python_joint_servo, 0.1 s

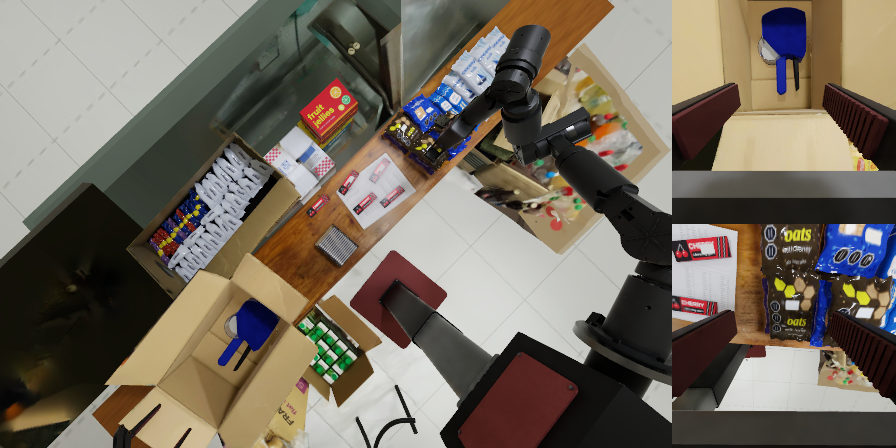R joints -70 60 127 -112 44 143 16, 446 -443 129, 2 -1 -100, -3 -100 1, 86. L joints 21 40 -83 -61 -76 123 60, 529 507 284, 1 -34 -94, -100 -4 0, 79. Camera 502 -50 980, 3 -4 -100, -77 -63 0
right.servo_j([-1.215, 1.052, 2.213, -1.955, 0.766, 2.493, 0.281])
right.gripper.move(0.086)
left.servo_j([0.359, 0.697, -1.453, -1.067, -1.330, 2.143, 1.042])
left.gripper.move(0.079)

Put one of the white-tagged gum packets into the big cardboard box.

right.servo_j([-1.211, 1.055, 2.209, -1.954, 0.765, 2.491, 0.282])
left.servo_j([0.333, 0.694, -1.462, -1.050, -1.323, 2.162, 1.048])
left.gripper.move(0.086)
